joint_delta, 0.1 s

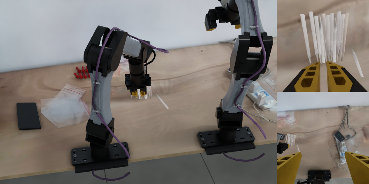R joints -12 77 99 -84 -6 -10, 273 -271 307, 47 0 -88, 0 -100 0, 93. L joints -34 100 60 -41 0 -23, 272 46 26, 12 -9 -99, -19 -98 6, 9. Camera -795 229 972, 75 -13 -65, -17 -99 0

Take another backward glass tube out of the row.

L498502492511501498499
